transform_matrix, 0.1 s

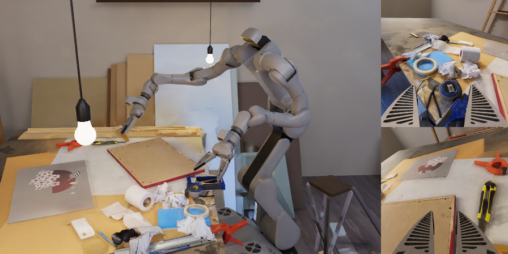R 658 -320 100, 61 47 -64, 30 -88 -36, 53. L 414 345 100, 75 38 -55, 51 -85 10, 119. Camera 982 1685 855, -32 -88 -34, -94 34 0
right matrix: 0.737 0.301 0.605 0.658 -0.023 -0.884 0.468 -0.320 0.676 -0.358 -0.644 0.100; gripper: 0.053
left matrix: 0.429 0.510 0.745 0.414 0.356 -0.854 0.379 0.345 0.830 0.103 -0.549 0.100; gripper: 0.119

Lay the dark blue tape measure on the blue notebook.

right matrix: 0.737 0.300 0.605 0.658 -0.023 -0.884 0.467 -0.320 0.675 -0.358 -0.645 0.100; gripper: 0.055
left matrix: 0.455 0.552 0.699 0.439 0.391 -0.829 0.401 0.338 0.800 0.091 -0.593 0.091
